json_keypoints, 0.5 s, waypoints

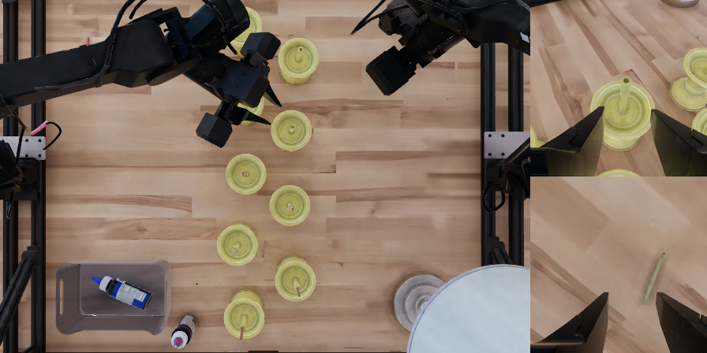R 200 -249 71, -7 13 -99, 61 -78 -15, 31. L 103 -10 142, -40 -69 -61, -88 48 2, 30. Camera -7 -5 852, 0 0 -100, 0 -100 0
{"right": {"points": [208.5, -264.8, 189.8, 184.0, -228.9, 75.0, 215.2, -268.6, 67.3]}, "left": {"points": [150.2, 72.6, 214.8, 80.8, 1.9, 142.6, 124.6, -22.2, 141.5]}}

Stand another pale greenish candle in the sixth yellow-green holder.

{"right": {"points": [220.0, -259.5, 178.7, 200.1, -239.1, 59.2, 218.3, -288.3, 59.3]}, "left": {"points": [150.2, 72.5, 215.1, 80.8, 1.8, 142.9, 124.7, -22.4, 141.9]}}
